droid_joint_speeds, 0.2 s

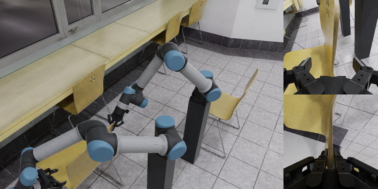R joints -137 -44 101 -182 -63 127, 366 373 26, 7 68 -73, -96 -16 -23, 11. L joints -129 -19 40 -54 -119 177, 392 807 -19, -8 -88 -47, -95 21 -23, 85. Camera -466 1230 1249, 44 -65 -62, -83 -56 0

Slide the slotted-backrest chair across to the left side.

[0.00, 0.00, 0.00, 0.00, 0.00, 0.00, 1.00, -0.10, -0.28, 0.81, -0.57, -0.08, -0.06, 0.00]
